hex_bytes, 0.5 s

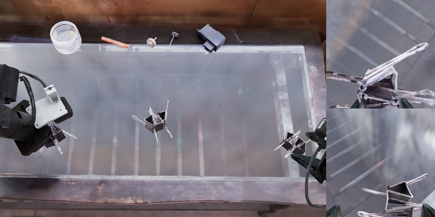R 321 797 237, -64 59 49, 61 0 79, 62. L -256 801 270, 26 95 18, 56 0 -83, 28. Camera 877, 1 92 38, 100 -1 0

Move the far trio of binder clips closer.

7628187A67197C19245ED98082189E686806C4CD47
